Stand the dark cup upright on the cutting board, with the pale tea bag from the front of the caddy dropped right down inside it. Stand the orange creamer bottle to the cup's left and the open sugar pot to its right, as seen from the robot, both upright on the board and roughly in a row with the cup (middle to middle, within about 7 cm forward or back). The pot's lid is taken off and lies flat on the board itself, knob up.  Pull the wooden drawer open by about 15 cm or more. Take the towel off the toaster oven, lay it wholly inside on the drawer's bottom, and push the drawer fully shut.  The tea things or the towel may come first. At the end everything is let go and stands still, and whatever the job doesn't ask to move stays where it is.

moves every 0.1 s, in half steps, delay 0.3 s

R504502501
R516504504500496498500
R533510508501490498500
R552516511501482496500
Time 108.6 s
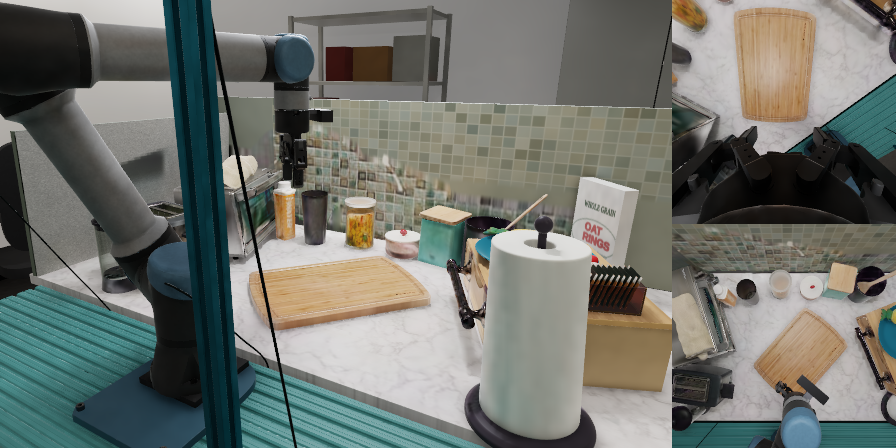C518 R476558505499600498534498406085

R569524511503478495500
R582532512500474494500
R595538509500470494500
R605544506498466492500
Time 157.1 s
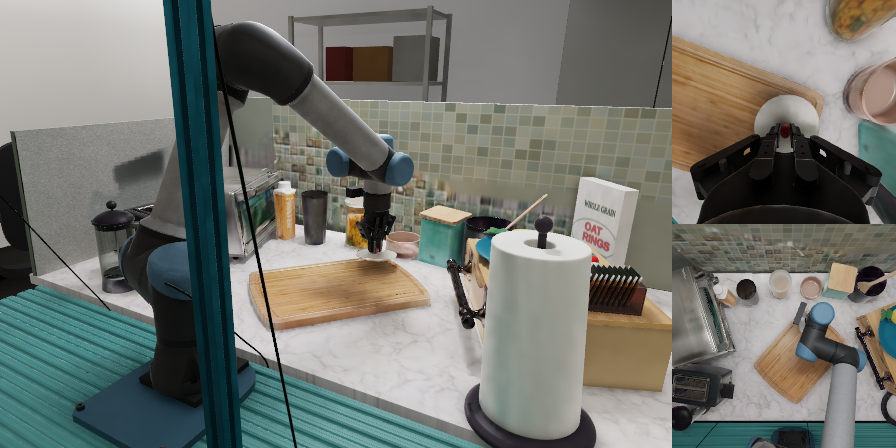C518 R527614552499600500578501562016

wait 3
R502514500
R502526500
R502534500
R501528498
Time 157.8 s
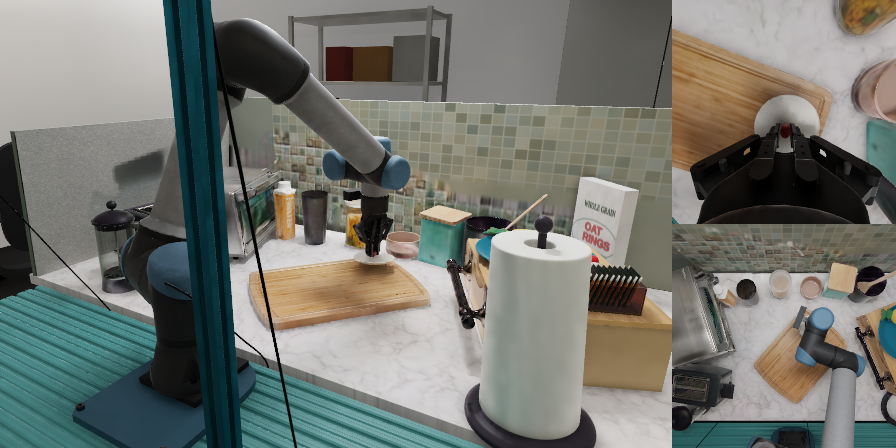C518 R526615550500600500579500562016

R500522498
R499512496500502500519
R498508499500502500519
R498506499500500500519
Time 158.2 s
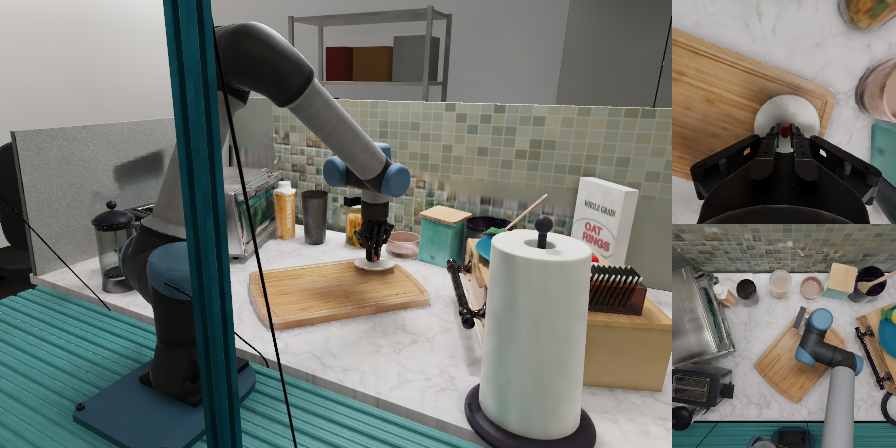C518 R527619550500600500579500562016

R498504499498500500509
R500504498
R498504499
hold
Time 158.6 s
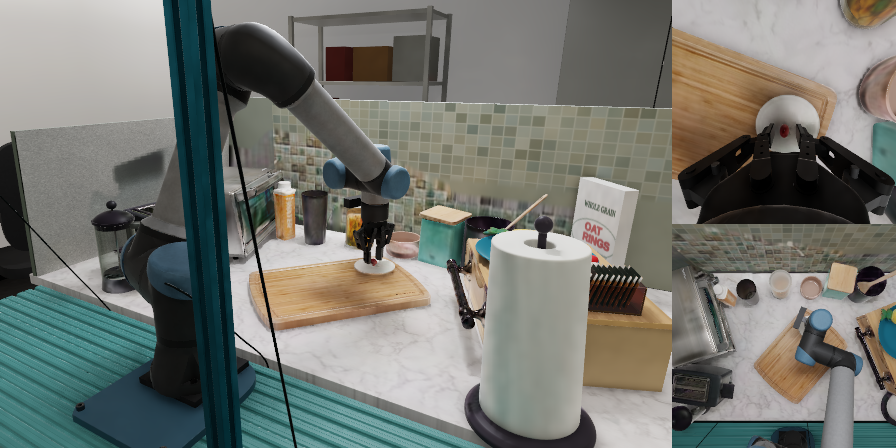C518 R527620550500600501579500561035

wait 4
R500470500
R500440500
R517406525502486500500
R531396550502472500500
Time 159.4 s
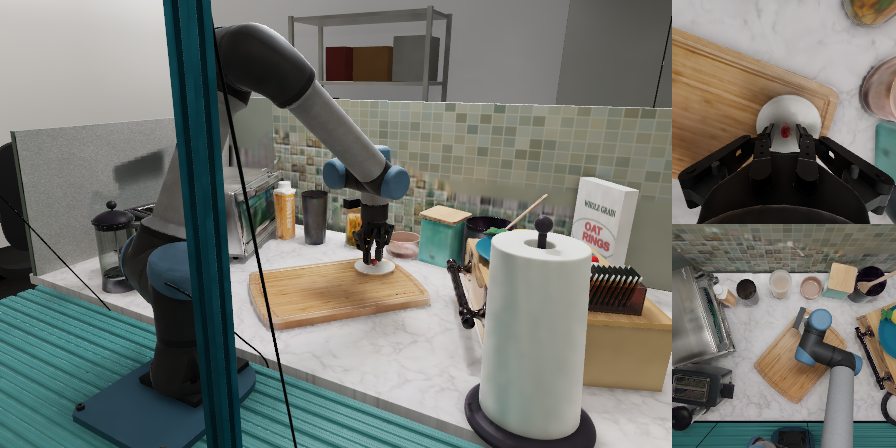C518 R526620550500600500579500561034

R527426543501476498500
R511466518500490498500
R502496500
R502494501
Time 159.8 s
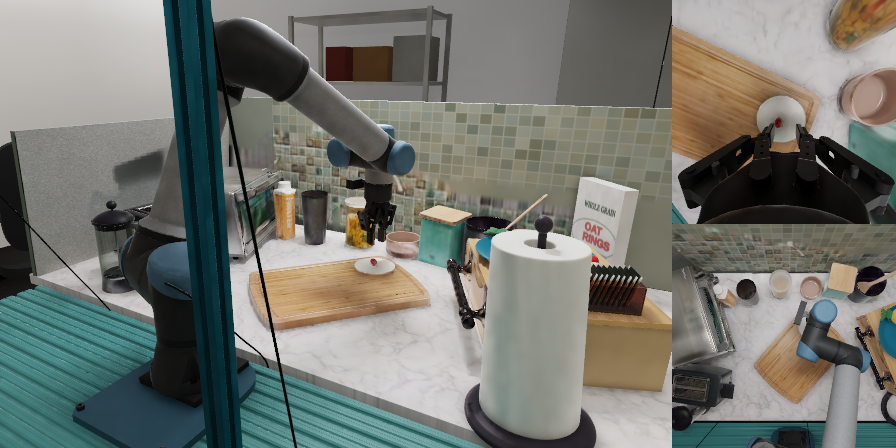C518 R529606555499600500572501569034

R502496501
R502496501
R500496502
hold
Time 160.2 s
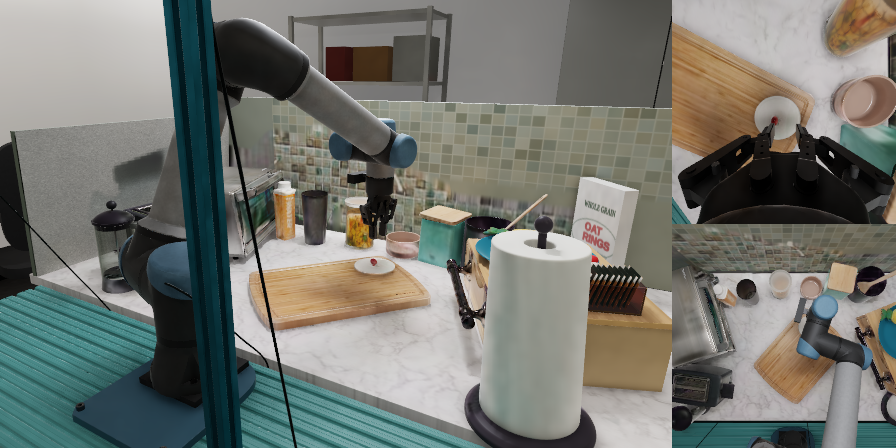C518 R530604556500600499571500570034

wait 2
R512500515500498500500
R539508554500492500500
R567522599500484500500
R577538625500480500500
R568546619500480502500
R544540584500486502500
R518524539500492502500
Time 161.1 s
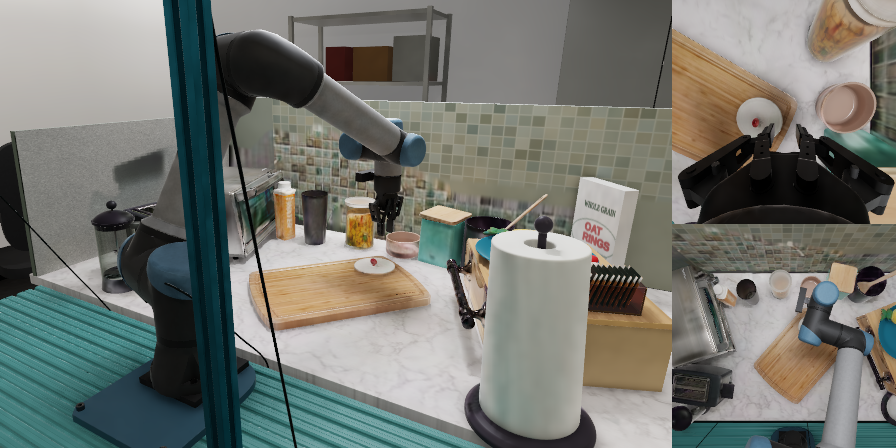C518 R538605568500600500566500575034

R502510510
R498506500
R498506500
R498508499
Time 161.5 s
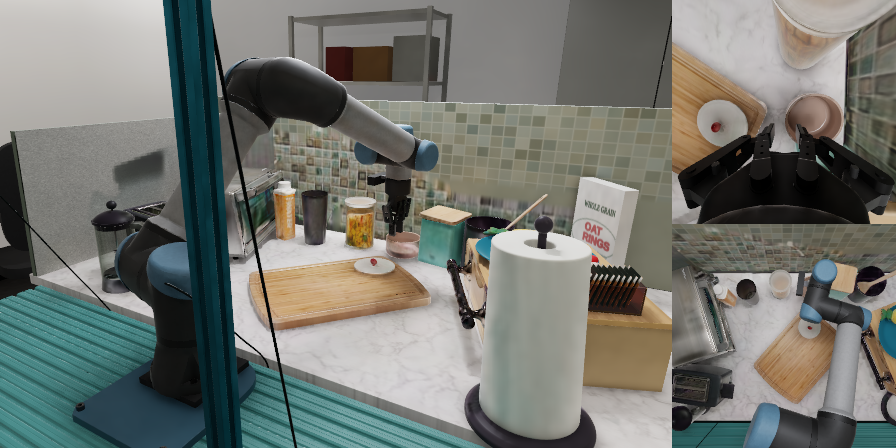C518 R546610581500600501560499580034

R498508499
R498506499
R498506499
R498504499
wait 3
R499514502
R499524504
R500530506
R499530502
R498532500
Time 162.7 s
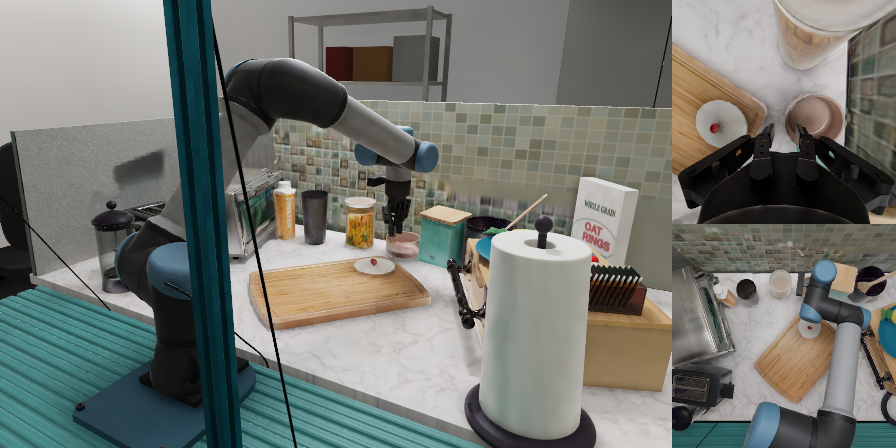C518 R546612581500600500560500580034

R500534500
R500534500
R500528500
R498518499
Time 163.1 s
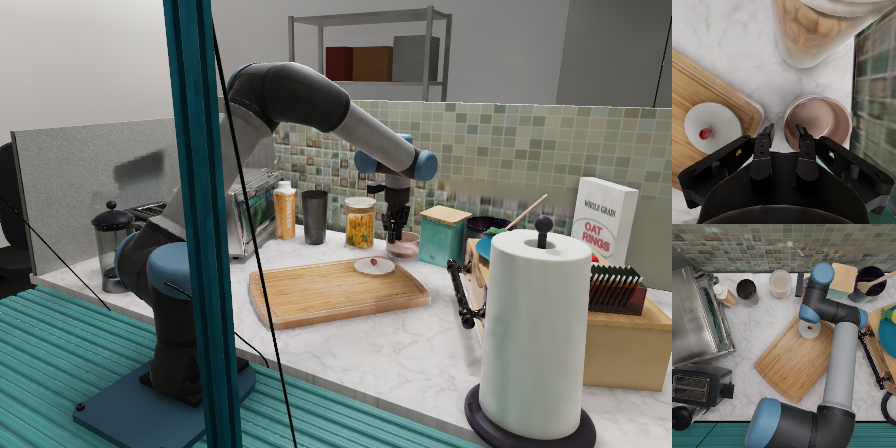C518 R545617582500600500560500580034

R500512500
R500506500498500500466
R500504500498500500466
R500498500500500498469
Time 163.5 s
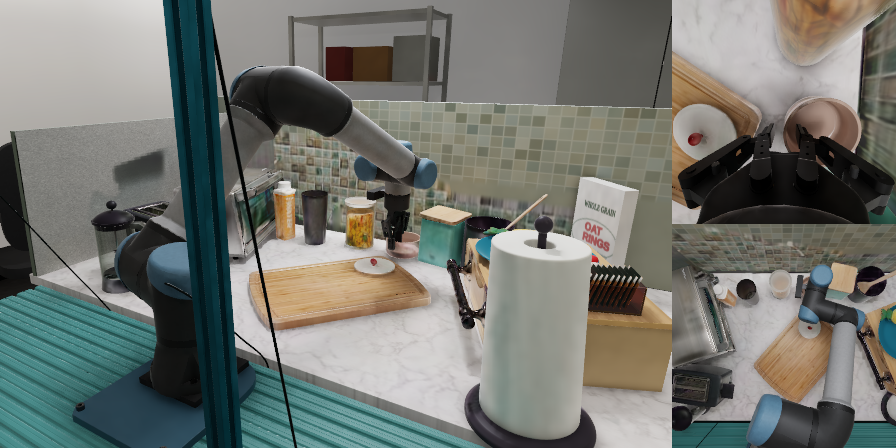C518 R545622582500600500560500580034

R502498501501500498484
R500498500500500500493
R500498500500502500493
R500498500500502500493
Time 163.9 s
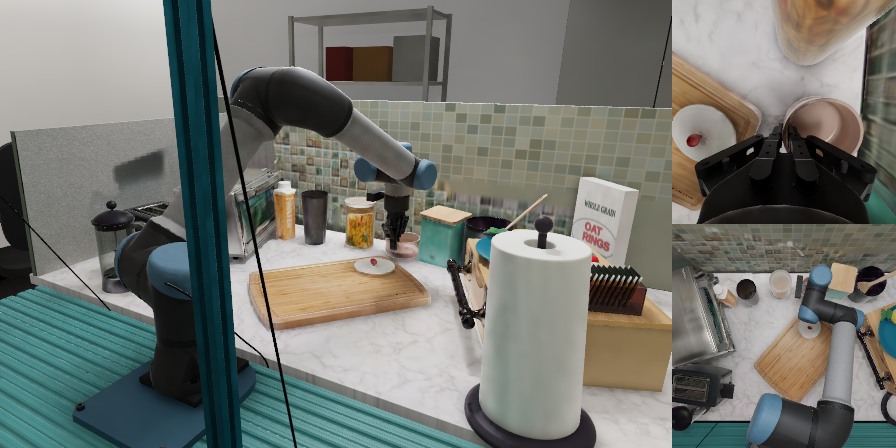C518 R545623582500600500560500580008

hold
hold
hold
hold
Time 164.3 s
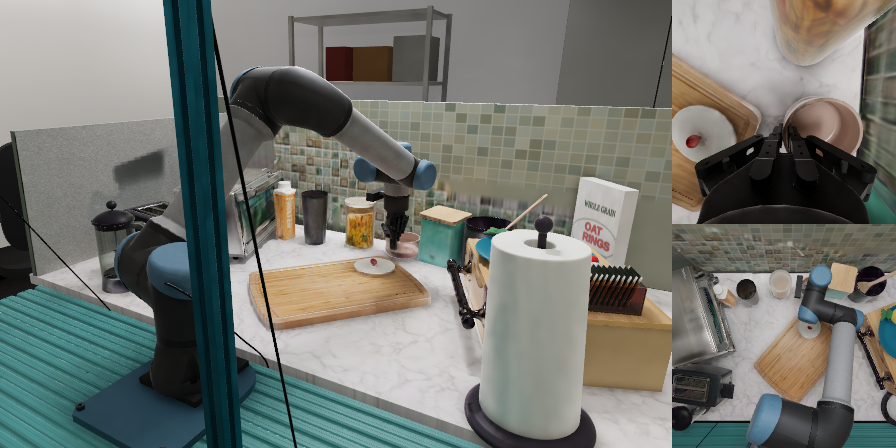C518 R545623582500600500560500580008

R501486498
R501474498
R502458500
R504448501
R477422483
R450402465
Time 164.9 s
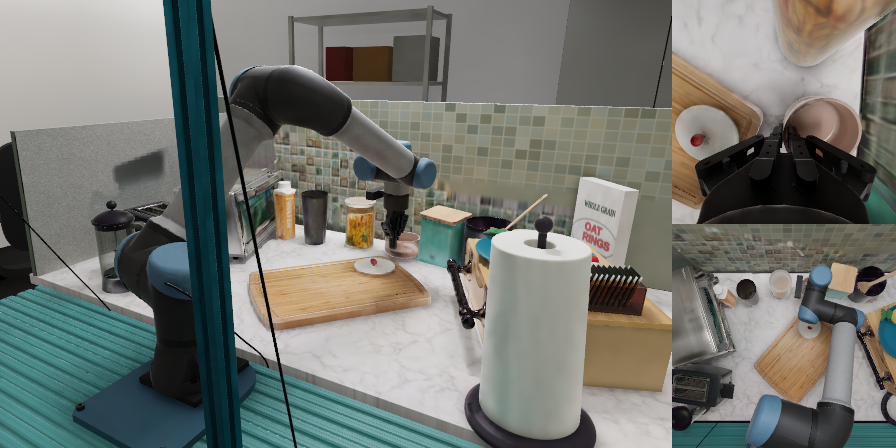C518 R545621582499600500560501580007

R428396446
R424406439
R450440457
R480468485
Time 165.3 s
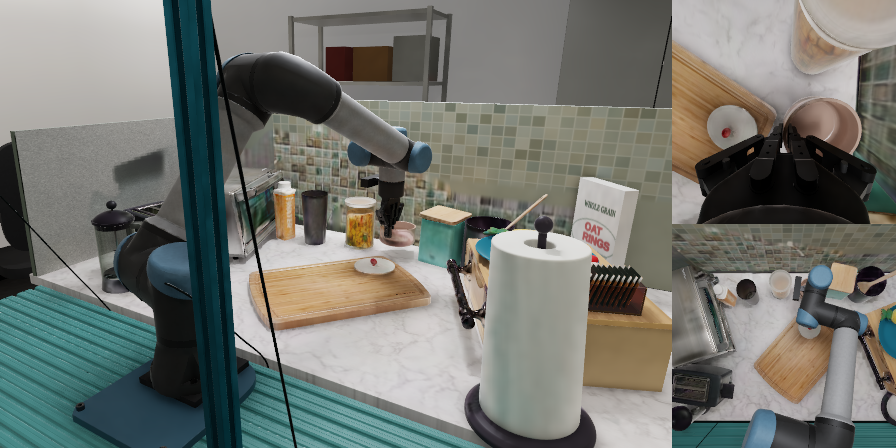C518 R539609577499600499560501580007

R502490501
R502492501
R502492501
R502492501
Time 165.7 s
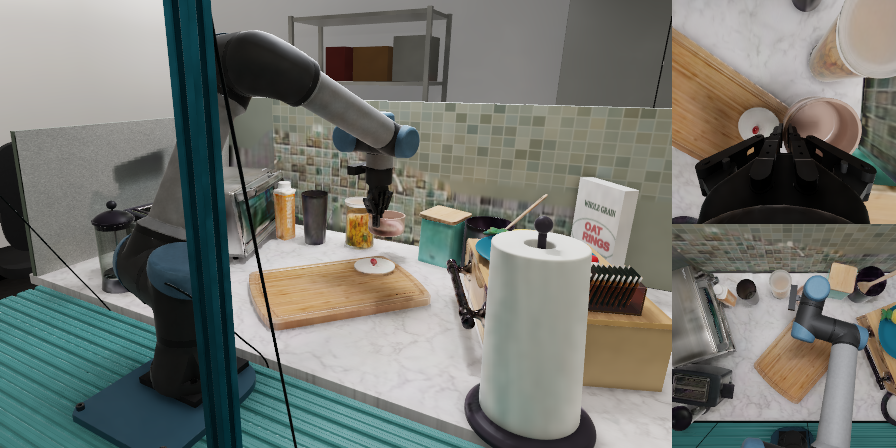C518 R530601571500600500560500580007

R502492501
R502494501
R502494501
R502496501
R502496501
hold
R504498484
R512498443
R519498388
R516502337
R504508305
R487516295
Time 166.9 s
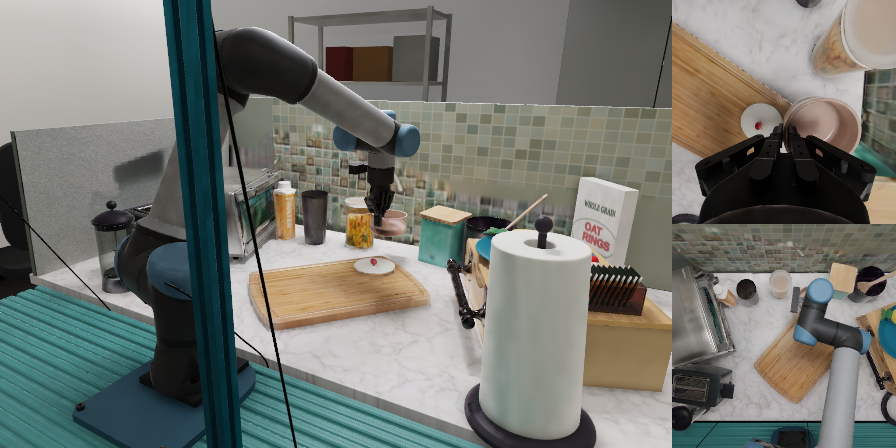C518 R532599565500600500560500580007

R470524303
R458528327
R455528365
R466522414
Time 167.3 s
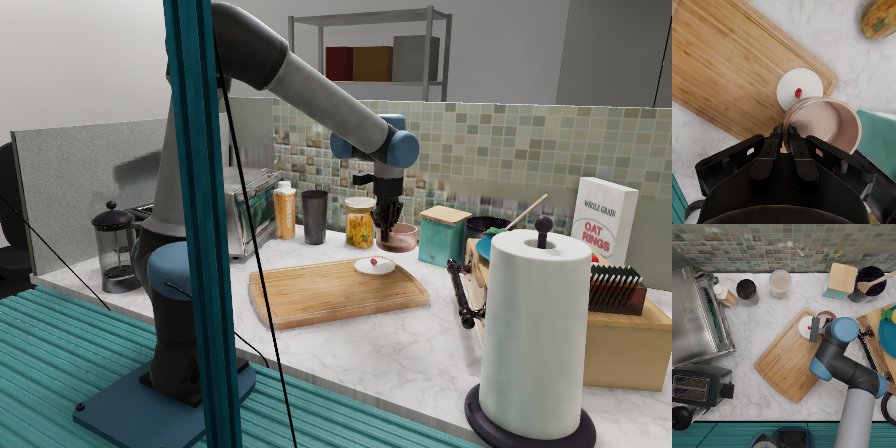C518 R532600531501600500561499580007

R482514461
R493508489
R495508497
R495508497
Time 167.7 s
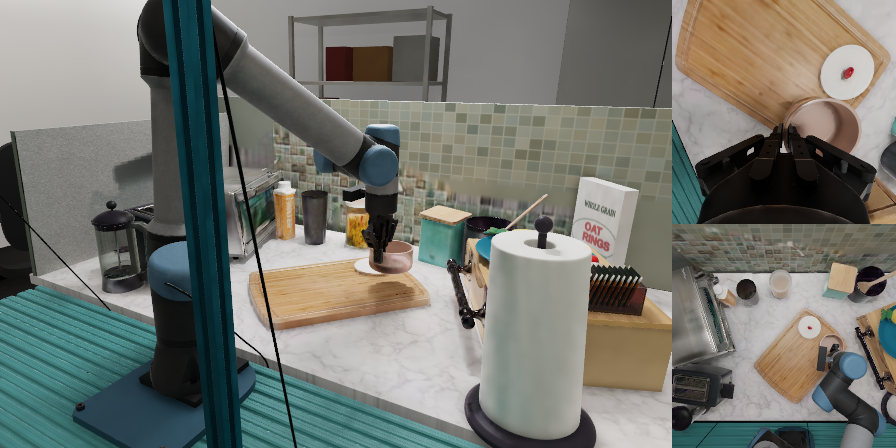C518 R526604509501600500561499580007

R495506497
R496504499
R498504499
R498504499
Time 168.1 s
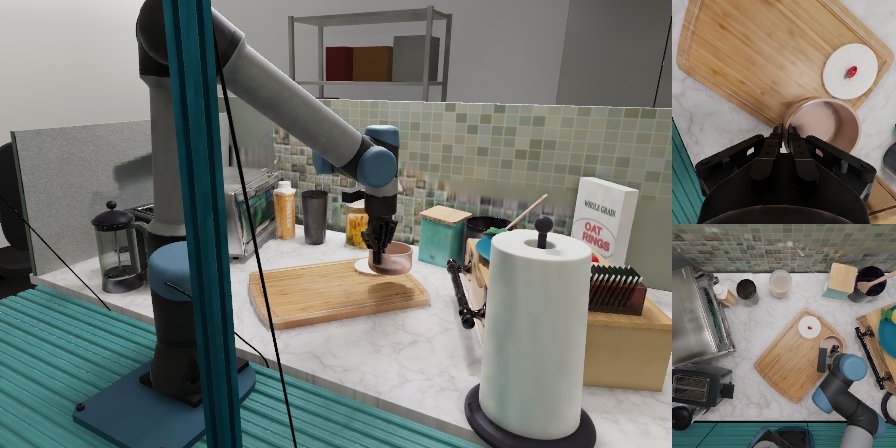C518 R526604508501600500560499580007

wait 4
R500512500
R500524500
R500534500
R500534500
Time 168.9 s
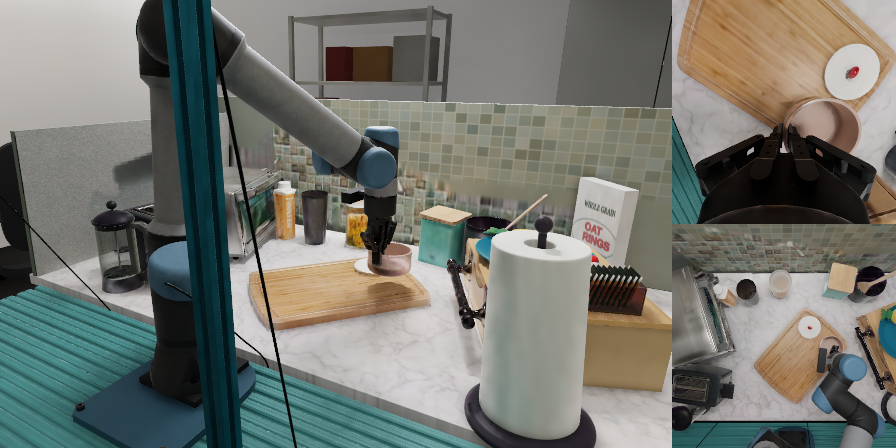C518 R526605508500600500560500580007

R500534500
R500534500
R500534500
R500522500
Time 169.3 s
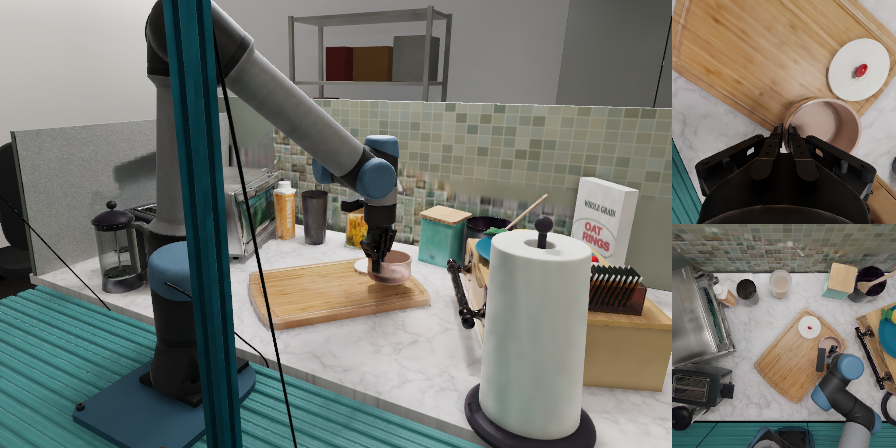C518 R526610508500600500560500580007

R498512500
R498508500
R500508500500500500527
R500504500500500500527
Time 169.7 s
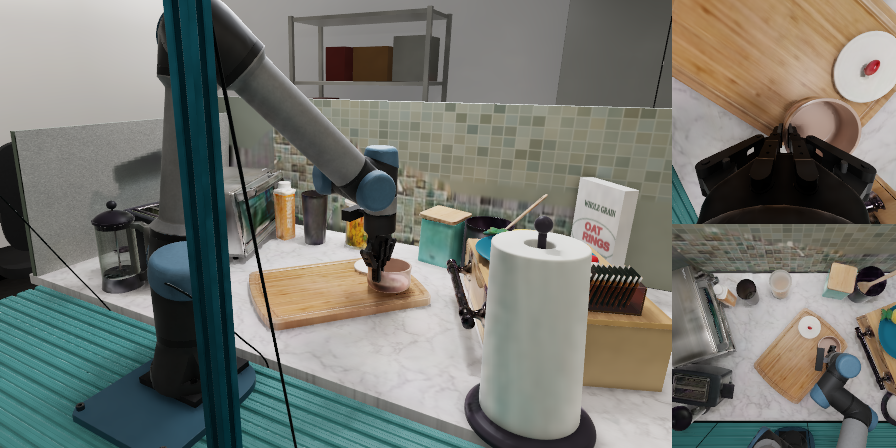C518 R526615508500600500560500580007

R500500500500500500527
R498500500500500500515
hold
hold
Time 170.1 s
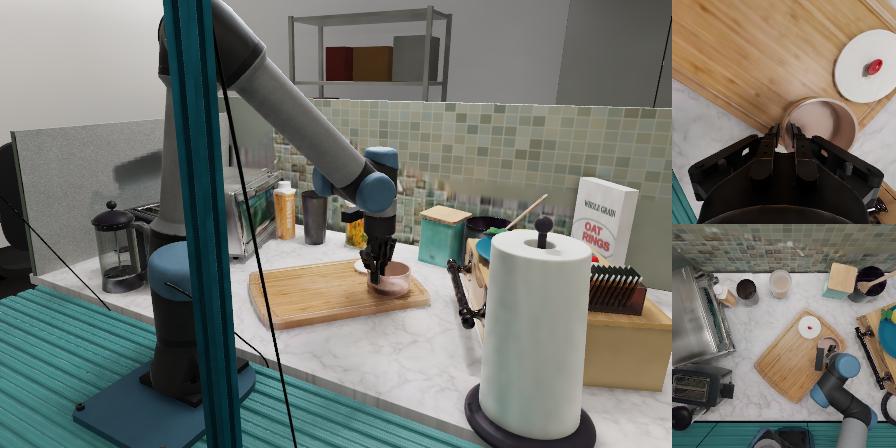C518 R526616508500600500560500580025

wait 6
R500458500
R500416500
R499378513507500494500
R496374526515500488500
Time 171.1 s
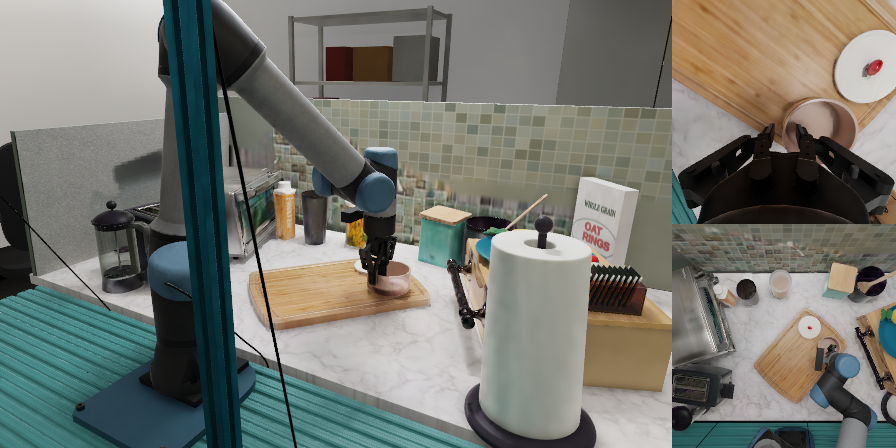C518 R525616508500600500560500580034

R498416523514500488500
R501462510507500494500
R505494503
R504494501
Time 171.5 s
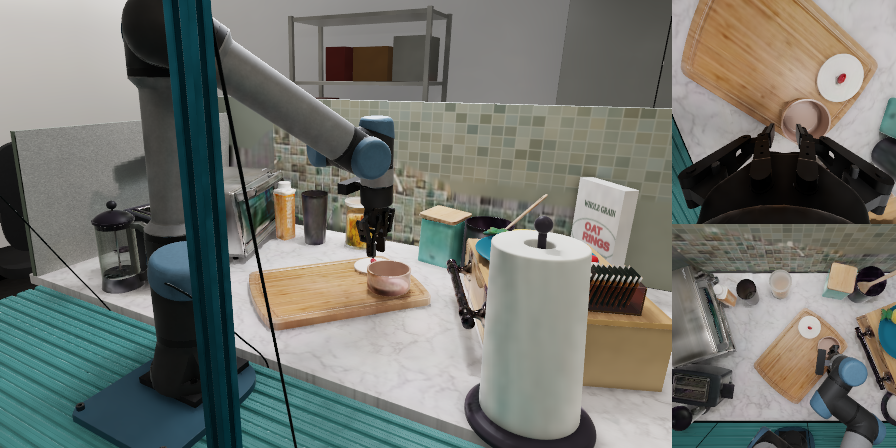C518 R524597510504600505560494579034

R506496500
R506496500
R504498501
R502498501
hold
R503494514
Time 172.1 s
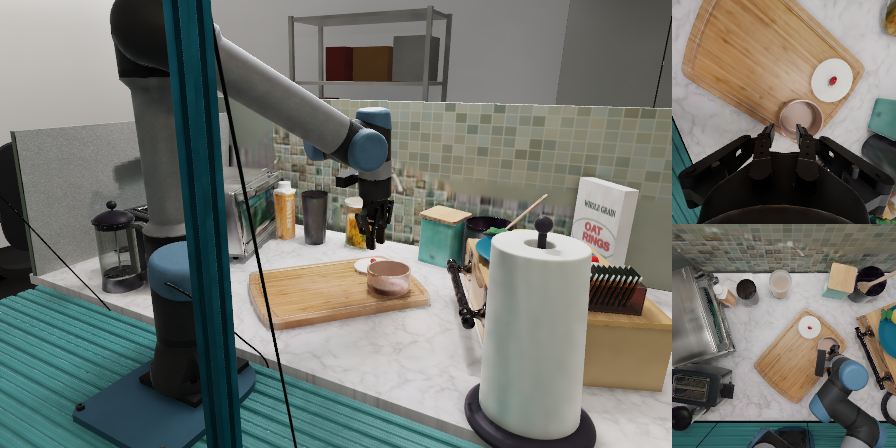C518 R524594511505600507560492579034

R506486548
R507472601
R501464657
R482458703499500502500
R454460739
R420462758
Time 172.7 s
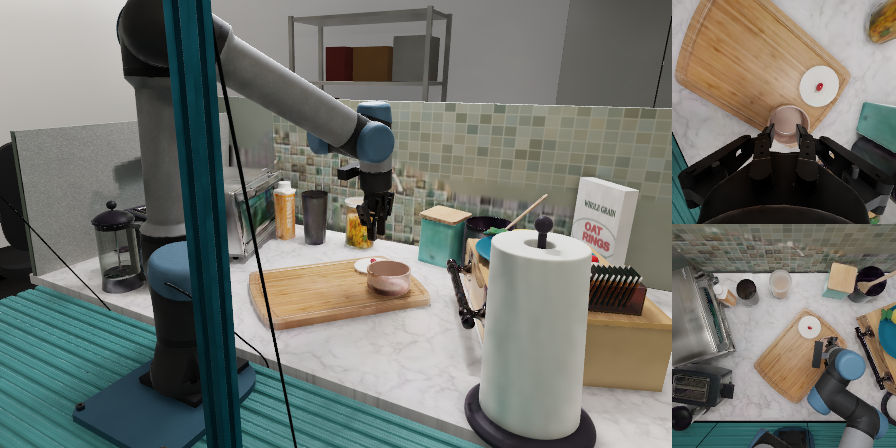C518 R525591523505600507560491579034

R384470763
R353480748
R336490722
R338496680
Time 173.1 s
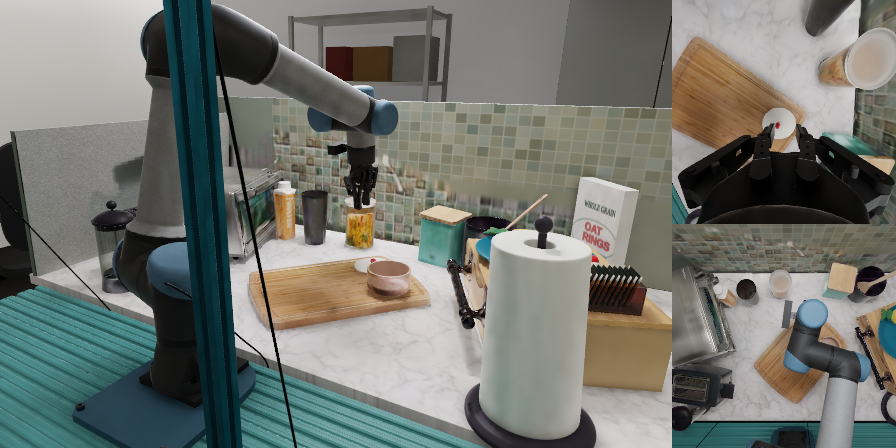C518 R516583566504600507560492579034

R361500633
R407504580
R457504534
R489504507
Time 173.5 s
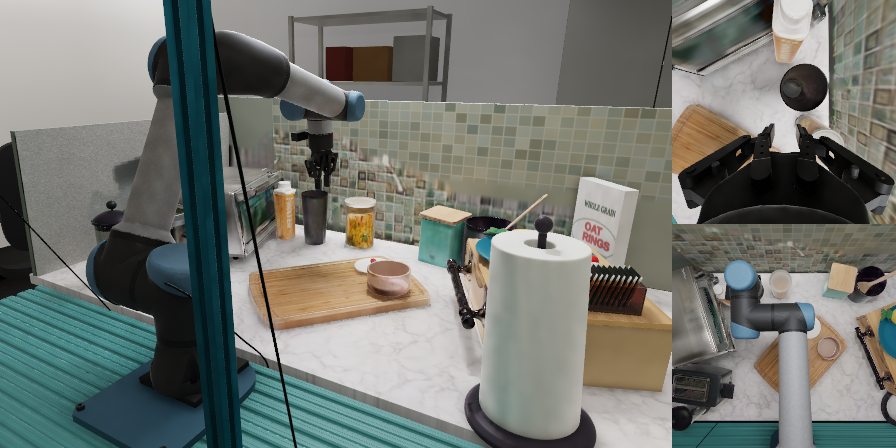C518 R487580605504600507560492579034

hold
hold
hold
R495514497
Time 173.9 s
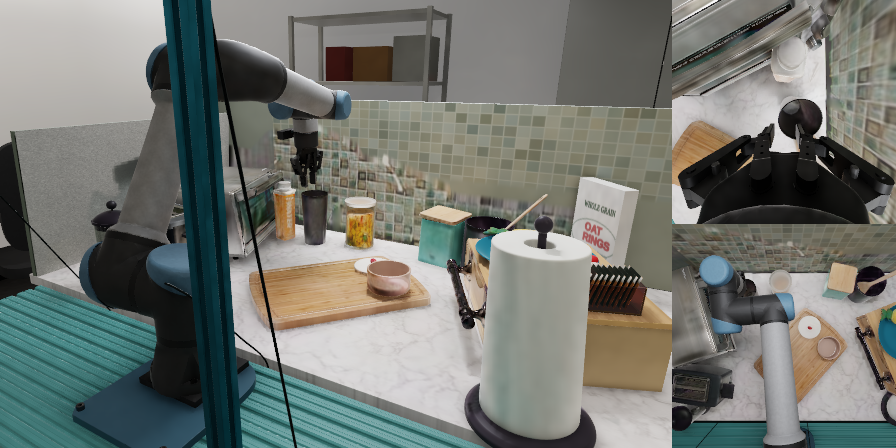C518 R479580612504600507560492579034

R490524494
R488532493
R492532494
R495534497
R497536497
R497536497
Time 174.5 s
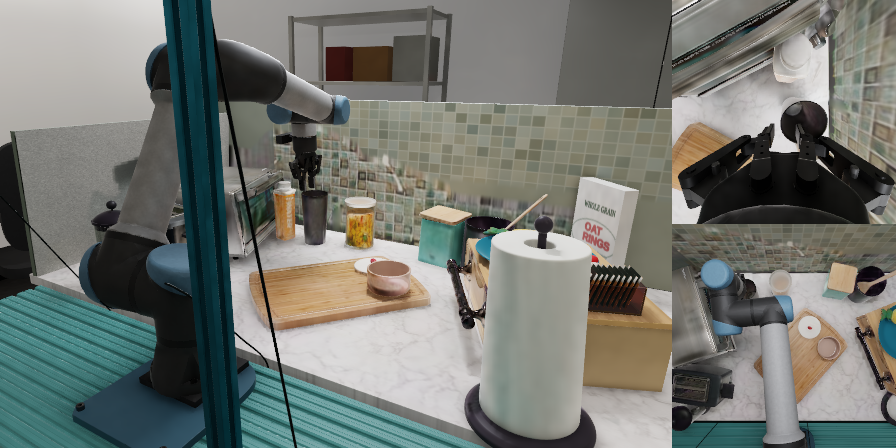C518 R478584611504600507560492579034

R497534497
R499534496
R499532496
R499524496
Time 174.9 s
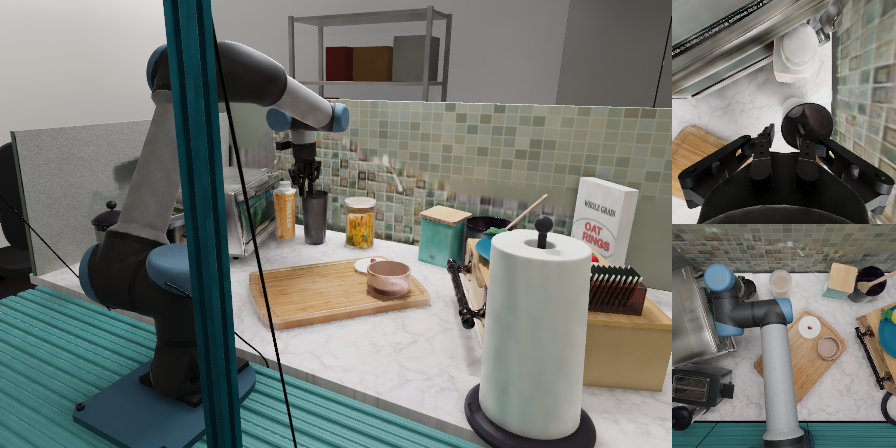C518 R478589611504600507560492579034

R497520497
R499516494
R499514494500500498466
R499510496500498498466
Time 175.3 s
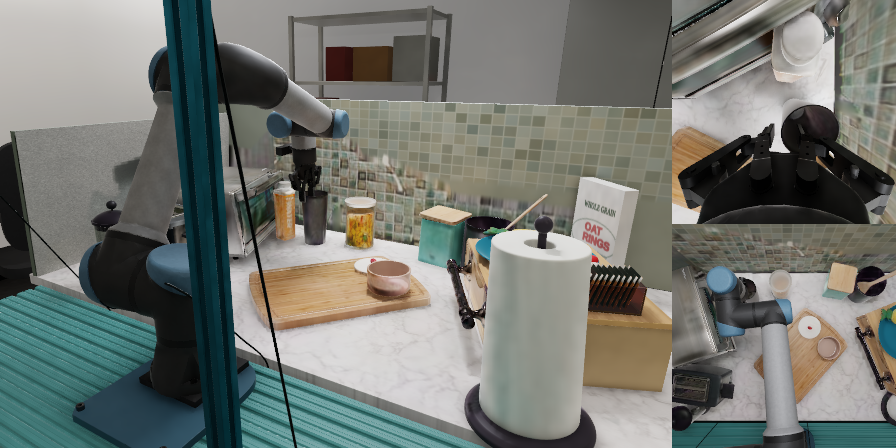C518 R478592612504600507560492579034

R497508497500500500469
R497506497498500500484
R499506496498500500495
R500502498500498500495
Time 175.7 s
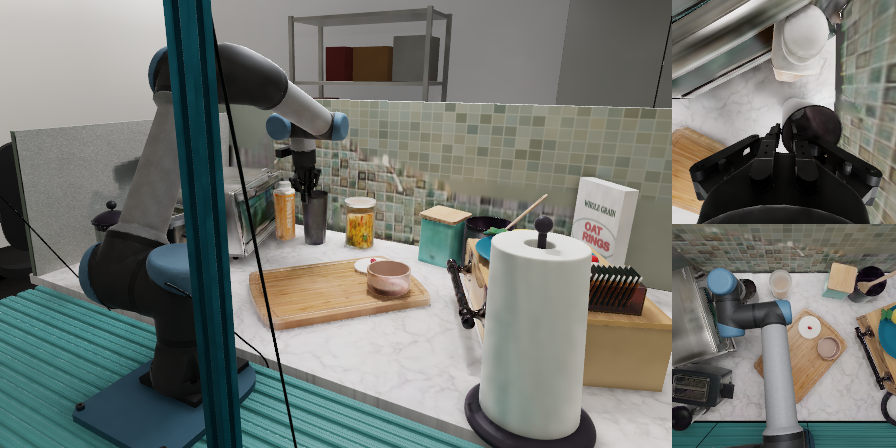C518 R478594611505600507560491580011

R500502498500500500495
hold
hold
hold
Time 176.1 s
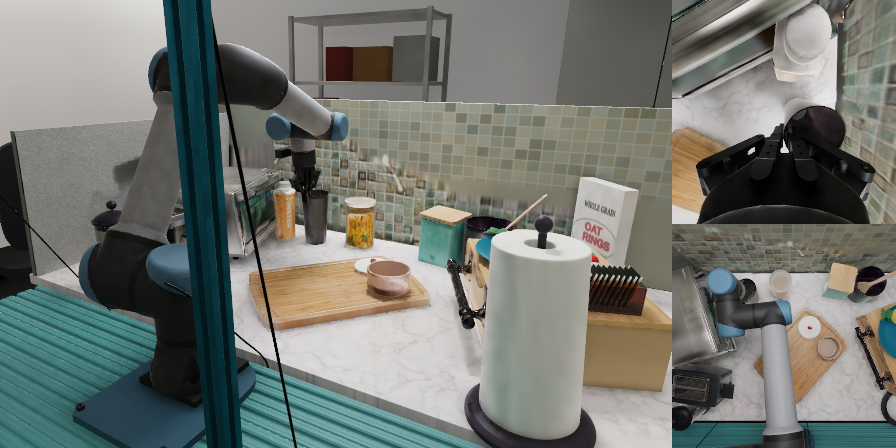C518 R477594611505600507560492580005

hold
R500490498
R500478498
R500460500
R503448503
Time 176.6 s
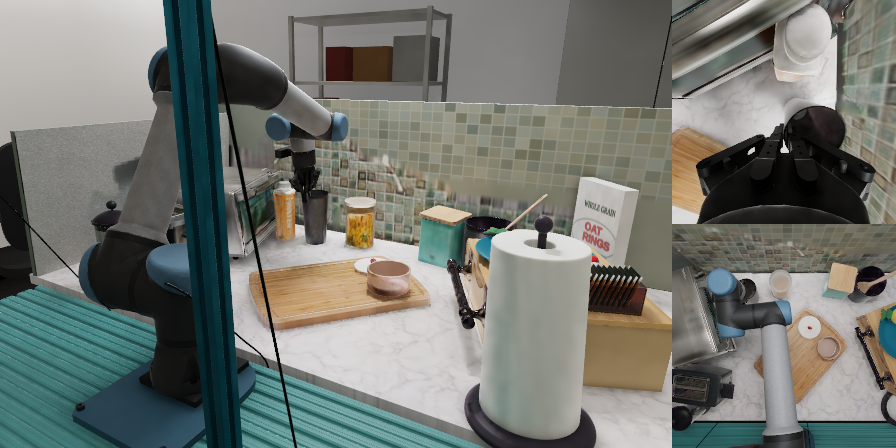C518 R477594611505600507560492579005

R503458503
R503474503
R503486503
R503488503
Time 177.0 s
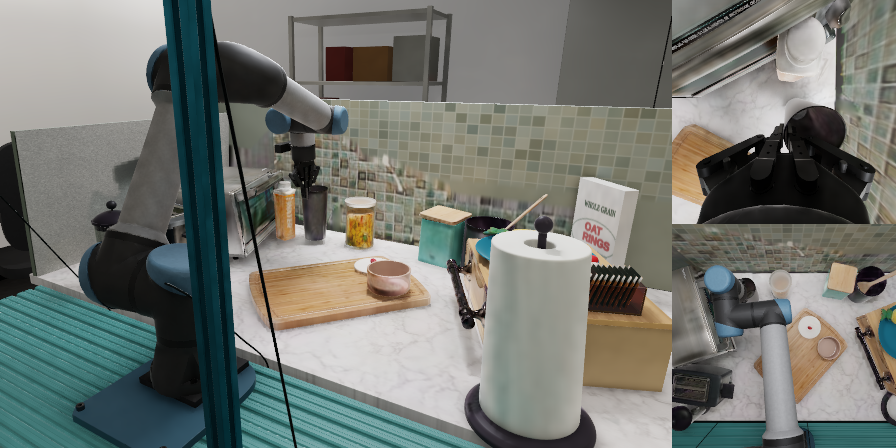C518 R477589611505600505560493580005

R503488503
R501492504
R500494502
R500496502
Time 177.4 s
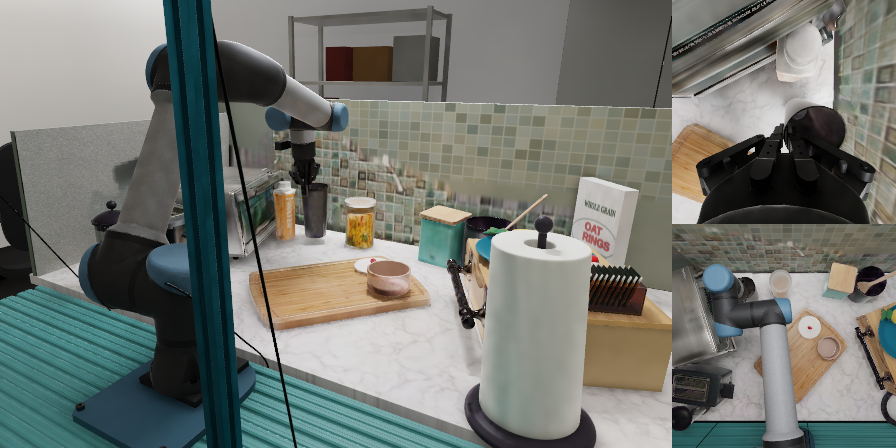C518 R477588611505600506560492580005

hold
hold
hold
R511494487
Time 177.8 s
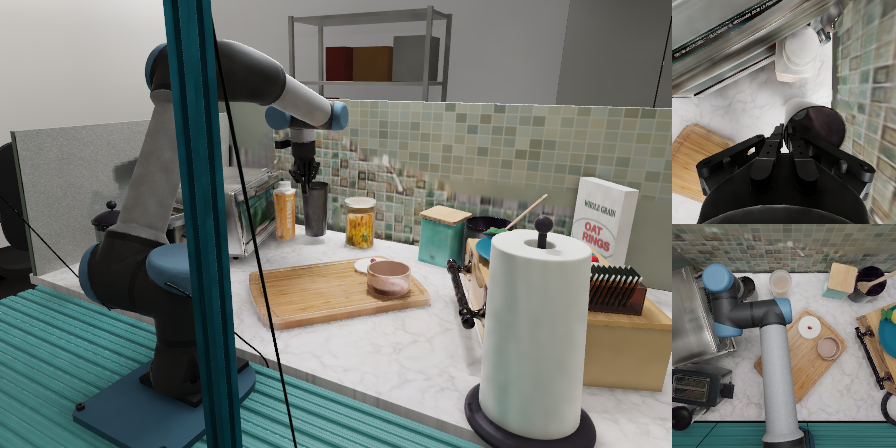C518 R477587611505600506560492580005

R538480449
R574462394
R596450337
R600448293
R585458261
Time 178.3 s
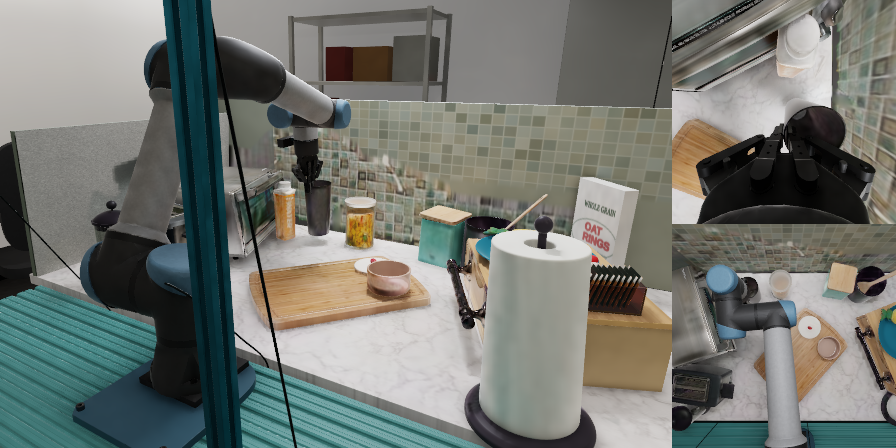C518 R482584606505600507560491580005

R563474248
R536490253
R509506277
R489520313
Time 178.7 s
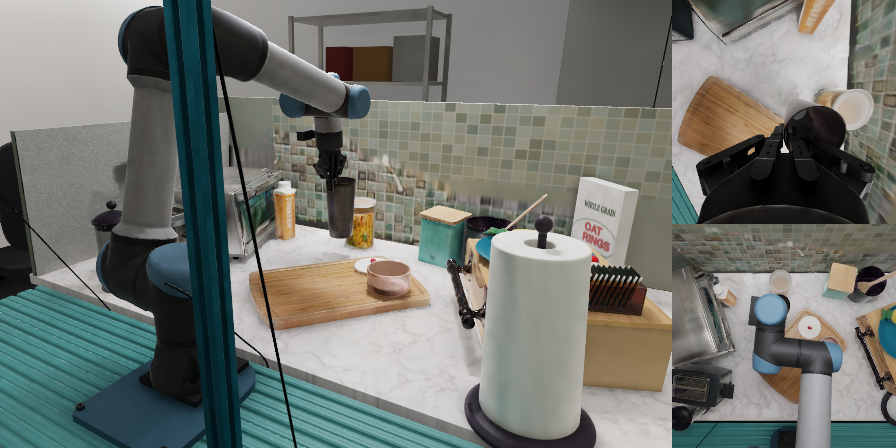C518 R499575568506600507560491579005

R480526358
R484522413
R490514461
R494510491
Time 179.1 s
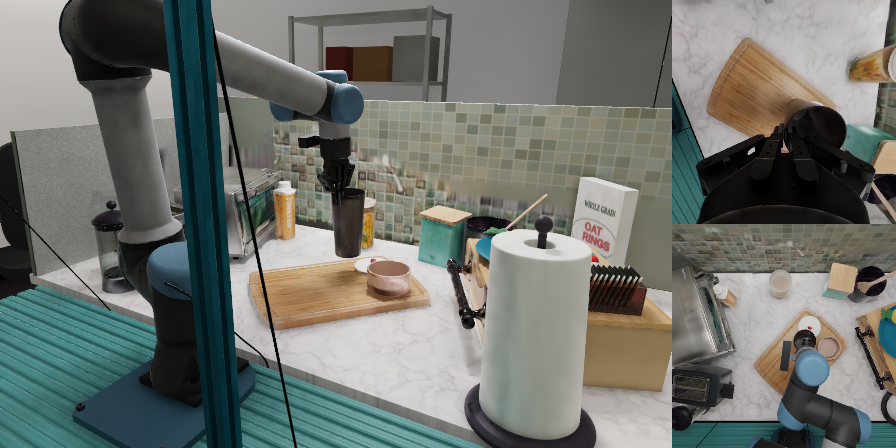C518 R501575529506600507560491579005

R496508499
R496508499
R495508497
R495508497
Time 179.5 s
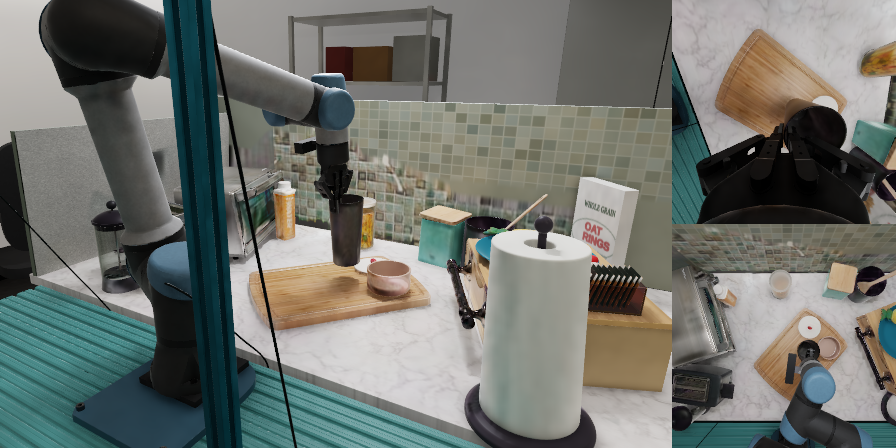C518 R500577521506600507560491579005

R496506499
R498506499
R498504499
hold
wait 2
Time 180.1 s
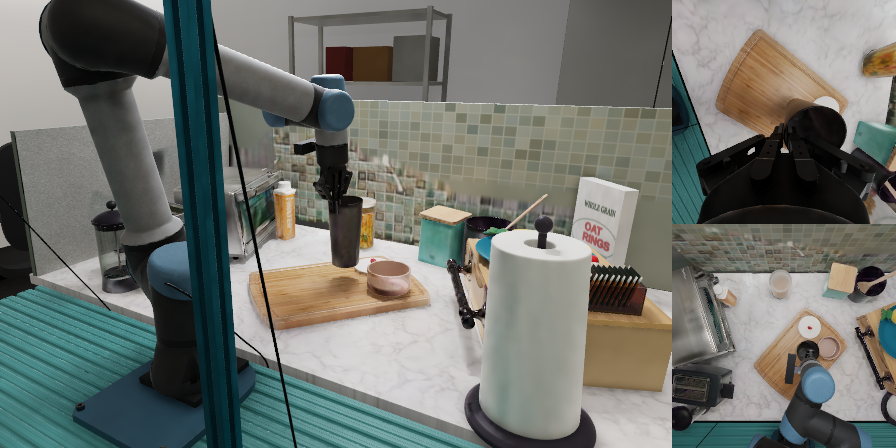C518 R500577521505600507560491579005

hold
R500512500
R500524500
R500534500
R500534500
R500534500
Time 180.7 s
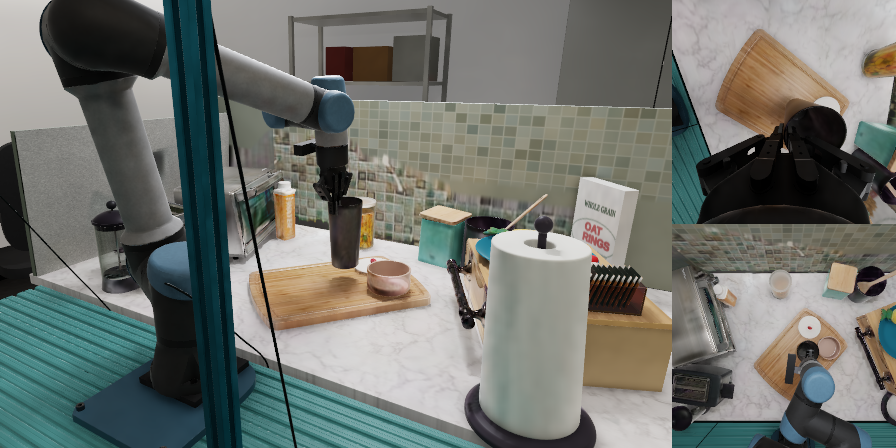C518 R500579521505600506560492579005

R500532502
R500532502
R500522500
R500514500
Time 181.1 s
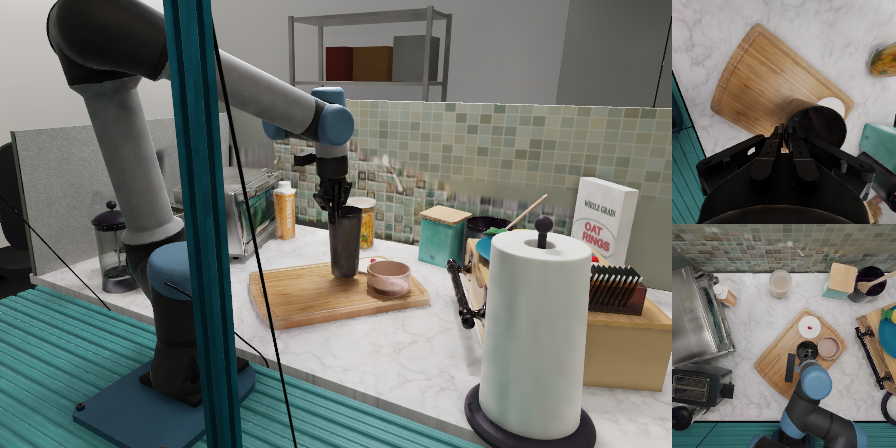C518 R500585521505600506560492579005

R500508500
R500508500500500500527
R500504500500500500527
R500502500500500500527
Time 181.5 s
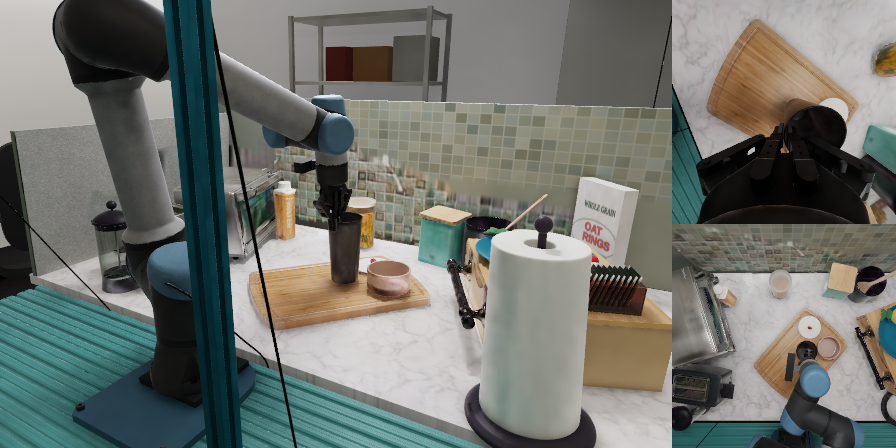C518 R500588521505600506560492579005

R500500500500500500514
hold
hold
hold
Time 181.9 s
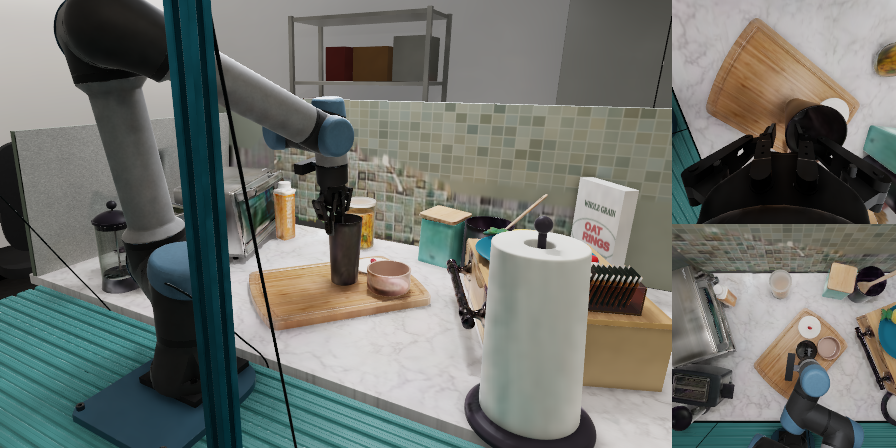C518 R500589521505600506560492579031

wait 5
R500456500
R500412500
R493382529504490509536
R485386555507482521536
R488428549506484517534
